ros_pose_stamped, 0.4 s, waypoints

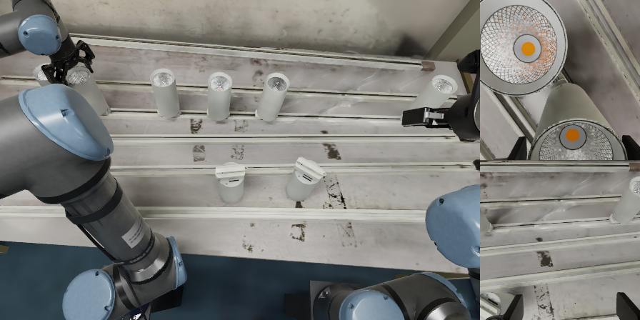R 370 -374 413, 47 -3 -88, -2 -100 2, 88. L 608 528 183, -3 6 -100, 86 -50 -6, 88. Camera 35 -9 892, 42 2 -91, 7 -100 2
right_pose: {position: {x: 0.3703, y: -0.3744, z: 0.4128}, orientation: {x: 0.970, y: -0.009, z: 0.242, w: 0.012}}
right_gripper: {position: 0.0875}
left_pose: {position: {x: 0.6076, y: 0.5282, z: 0.1834}, orientation: {x: -0.867, y: -0.498, z: 0.000, w: 0.035}}
left_gripper: {position: 0.0876}

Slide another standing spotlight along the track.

right_gripper: {position: 0.0876}
left_pose: {position: {x: 0.6084, y: 0.5281, z: 0.1847}, orientation: {x: -0.867, y: -0.498, z: -0.001, w: 0.036}}
left_gripper: {position: 0.0836}
